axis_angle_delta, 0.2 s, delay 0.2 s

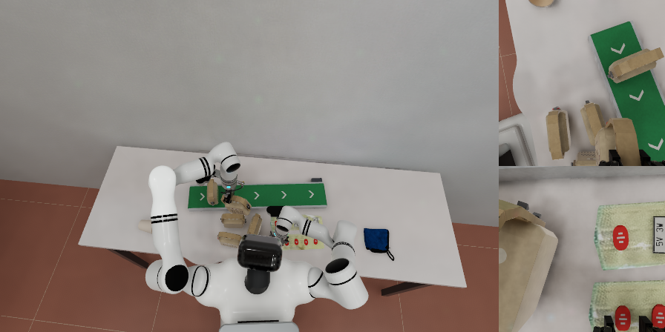R 238 -102 25, 0 0 -100, 0 -100 0, 32. L 346 107 303, 2 7 -100, 95 -31 0, 22. Camera -120 2 1398, 49 2 -87, 1 -100 -2

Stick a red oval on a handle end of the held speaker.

right position: 0.1 0.0 -0.5; rotation: 0.65 -0.70 0.28 0.1; gripper: 3.1
left position: 0.0 0.0 0.0; gripper: 0.0
